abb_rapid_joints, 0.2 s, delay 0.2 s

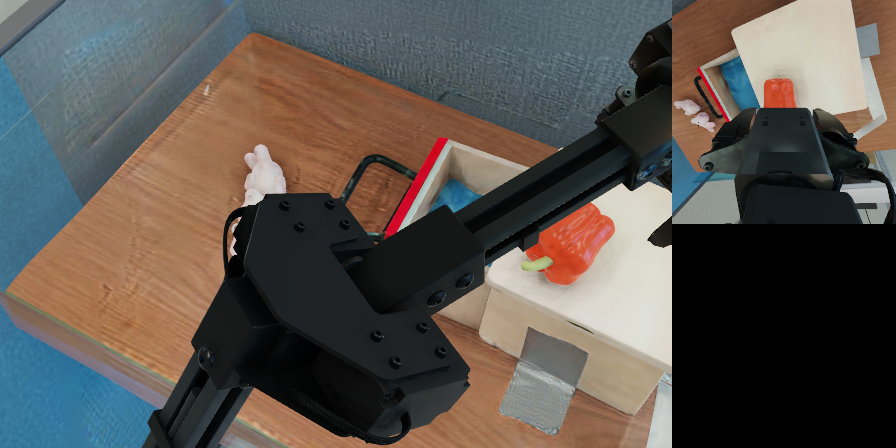R joints -27 32 -41 16 101 -7, 388 -147 200, 7 23 -97, -28 -93 -24, 55. Camera 15 -157 603, 49 32 -81, 54 -84 0
MoveAbsJ [-26.5,31.7,-40.8,15.8,100.9,-7.2], vmax, fine, tool0;
g_MoveTo 55.1;

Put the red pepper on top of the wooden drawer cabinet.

Stop;
